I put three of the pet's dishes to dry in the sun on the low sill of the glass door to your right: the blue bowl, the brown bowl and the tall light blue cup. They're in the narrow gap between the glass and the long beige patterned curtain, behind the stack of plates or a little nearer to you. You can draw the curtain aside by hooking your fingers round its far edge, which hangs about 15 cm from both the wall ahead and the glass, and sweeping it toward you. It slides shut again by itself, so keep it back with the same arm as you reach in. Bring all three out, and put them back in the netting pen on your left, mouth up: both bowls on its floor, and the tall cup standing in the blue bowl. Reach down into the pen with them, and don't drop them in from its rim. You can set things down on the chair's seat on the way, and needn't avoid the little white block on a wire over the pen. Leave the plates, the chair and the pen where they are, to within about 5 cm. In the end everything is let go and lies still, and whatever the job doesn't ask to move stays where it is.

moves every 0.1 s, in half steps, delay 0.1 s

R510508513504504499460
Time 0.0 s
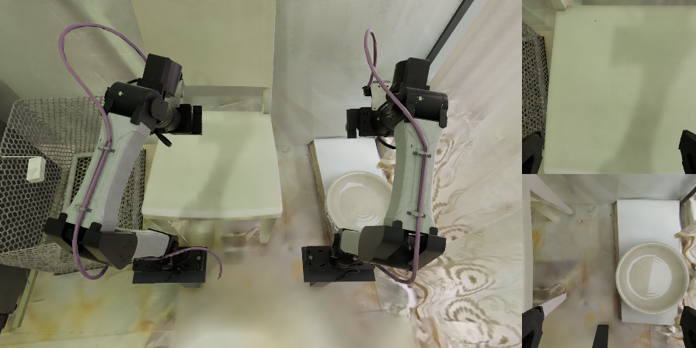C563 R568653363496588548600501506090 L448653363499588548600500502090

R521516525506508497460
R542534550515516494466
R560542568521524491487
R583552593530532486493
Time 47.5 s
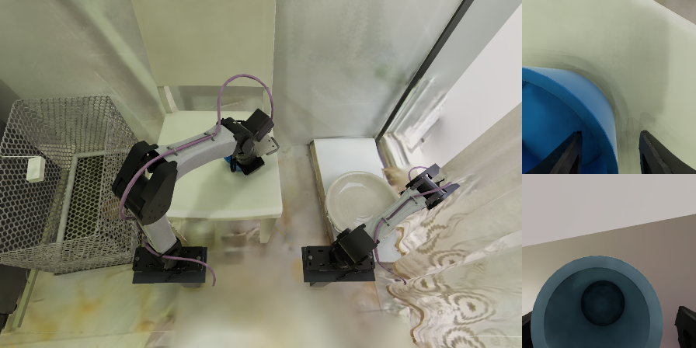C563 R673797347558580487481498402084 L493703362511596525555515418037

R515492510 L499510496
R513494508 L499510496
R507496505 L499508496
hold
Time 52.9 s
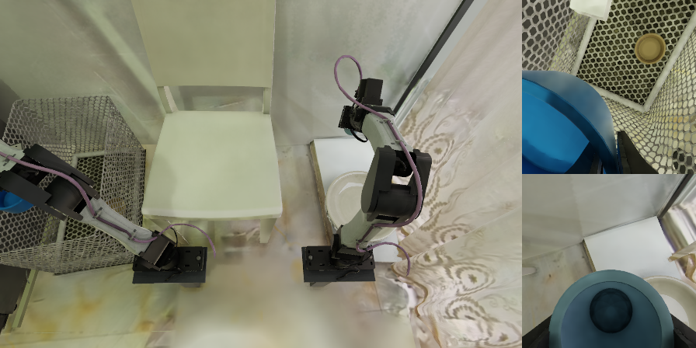C563 R572691398514581557597499477054 L333702339479597509583513554008

R344440475506468503490 L473654505507492507492
R346436477506468503490 L469650510509492511492
R346438475508470503490 L460646513510494515492
R344444471509468505490 L458646515510494517492
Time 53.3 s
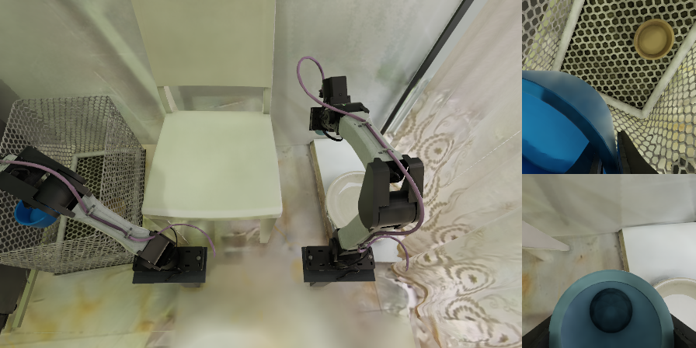C563 R545687394502582557600498500054 L335730338483598507583510555008

R346462459507468505490 L460648515510494517492
R349472453507468505490 L462648513510494517492
R351476453509468507490 L462648513510494517492
R348482455509468507490 L462646513510494515492
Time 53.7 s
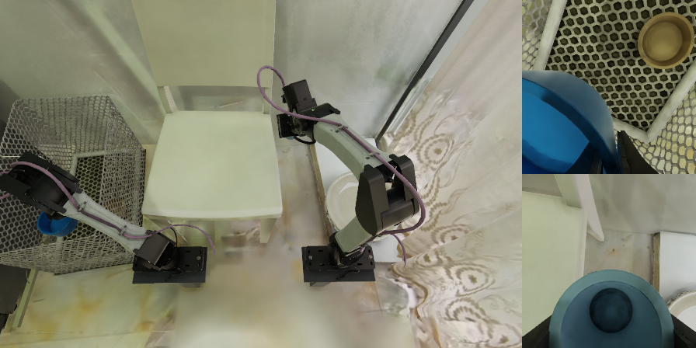C563 R518686386489582556597498522054 L335757338482598507583511555008

R348488459507468507490 L464646512508494515492
R343492463507468509490 L462642513508494515492
R357504470507472509490 L458626517510494517492
R372512474509474511490 L456612517510494517492
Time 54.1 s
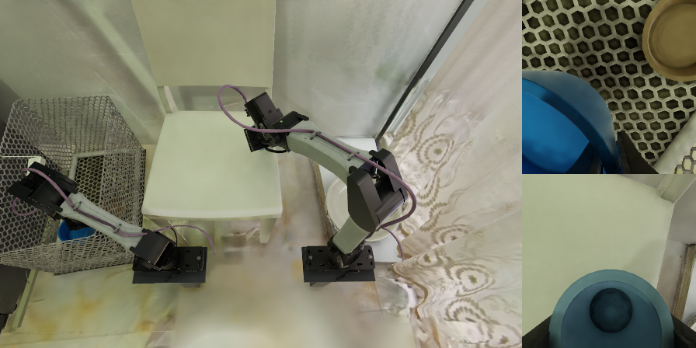C563 R494689378478583552590498543054 L336784338482598507583511555008

R411528487509486511490 L458588515508494515492
R438540498509492511490 L462574513508494513492
R463536506509500511490 L469552510507494511492
R479536504507502509490 L473540509507494509492
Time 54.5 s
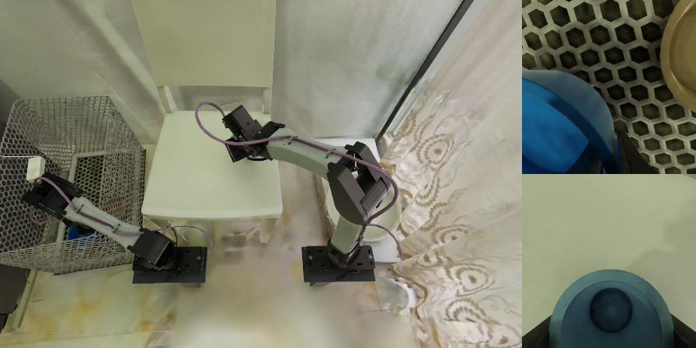C563 R484697375473582550587498550054 L334799339479597509582512556008

R483514504507502509490 L477520505505494507492
R484496502507502509490 L479508506505496507492
R488494499503502506490 L481498504505496507492
R490494497503502506490 L481498504505496507492
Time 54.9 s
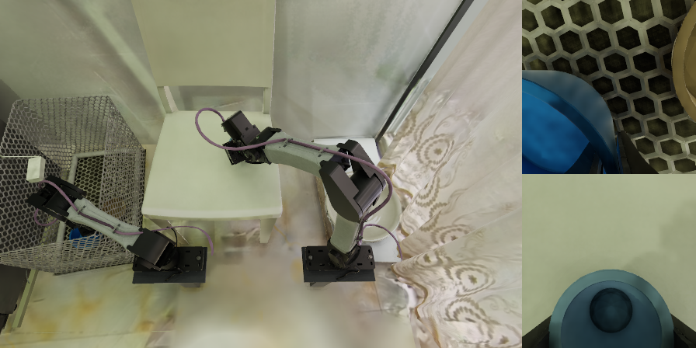C563 R483699376472581552587499549054 L333802339478597509582513556008

R492494497503502506490 L483498504503496504492
R492494497503502506490 L486498502503496504492
R494494497 L488500501504496502492
R496492498 L492502499
